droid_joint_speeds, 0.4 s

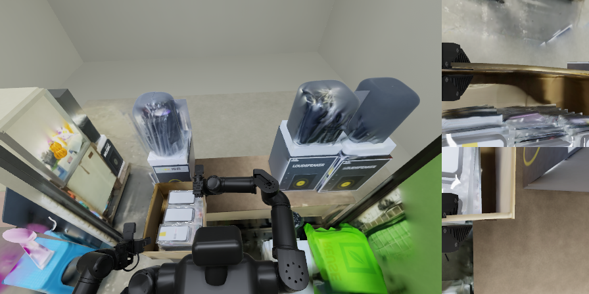R joints -93 -11 100 -90 -159 5 -75, 464 81 272, 27 0 -96, 1 -100 0, 7. L joints 72 40 75 -149 106 66 29, 221 393 243, 42 0 -91, 1 -100 1, 6. Camera -73 -33 1329, 66 0 -75, -3 -100 -3

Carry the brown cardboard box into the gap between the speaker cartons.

[-0.01, -0.28, 0.01, -0.28, 0.04, -0.03, 0.00, 1.00, 0.04, 0.10, -0.14, -0.14, 0.22, -0.19, 0.38, 1.00]
